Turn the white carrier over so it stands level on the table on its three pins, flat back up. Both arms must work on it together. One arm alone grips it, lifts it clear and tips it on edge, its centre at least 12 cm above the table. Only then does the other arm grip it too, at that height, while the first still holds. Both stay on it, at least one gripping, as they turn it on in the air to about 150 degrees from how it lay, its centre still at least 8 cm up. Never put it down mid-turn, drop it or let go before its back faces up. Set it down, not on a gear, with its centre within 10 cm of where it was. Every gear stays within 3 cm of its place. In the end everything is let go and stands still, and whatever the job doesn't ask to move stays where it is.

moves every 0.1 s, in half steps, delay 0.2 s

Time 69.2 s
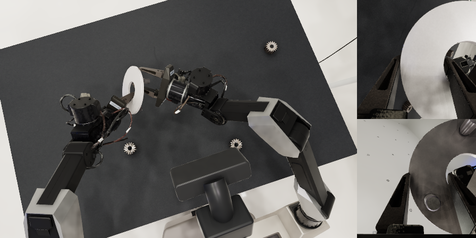C579 R474676314407496535469557424046 L465693301532566569545426550048

R477488501499496542490 L454470493496492537490
R476488502498496544490 L456470494494492538490
R474490502496496543490 L456470492494492538490
R474492502497496541490 L456472492494494536490
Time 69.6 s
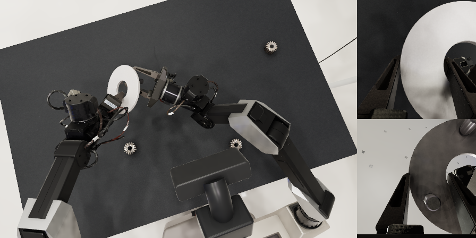C579 R468673313411467532456542421046 L456686299506574567563445554048

R478496501497498535490 L463478492496494530490
R482498503497500528490 L470482494496494526490
R489500503497500520490 L479488495497494516490
R494498504500502513490 L487494496497496509490
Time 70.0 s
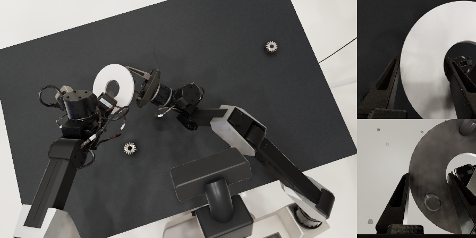C579 R464672313419451530451531419046 L450682298490575566571459557048

R498500506500502506518 L492500497
R503498505499502502518 L496500499
R503500505500502500515
R501504504
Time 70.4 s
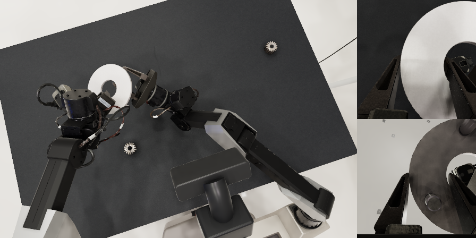C579 R463671313422445530449528418061 L448682298486575564573464558047

R501502504
R501502504
R501504504
R504520506496504492500
